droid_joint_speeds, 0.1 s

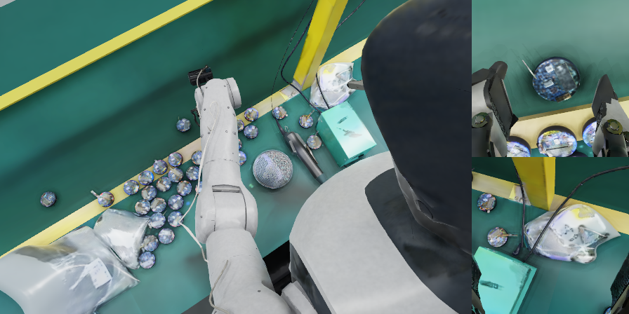R joints -109 -77 123 -134 -52 -29 63, 350 -342 212, 76 22 -61, 29 -96 2, 121. L joints 40 -102 -59 -39 74 14 -61, 536 14 22, 31 -7 -95, -24 -97 0, 69. Camera 102 214 1019, 26 -17 -95, -54 -84 0

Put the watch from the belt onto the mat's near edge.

[0.00, 0.00, 0.00, 0.00, 0.00, 0.00, 0.00, 0.00, -0.04, -0.04, -0.01, 0.16, -0.02, -0.03, 0.13, 0.43]
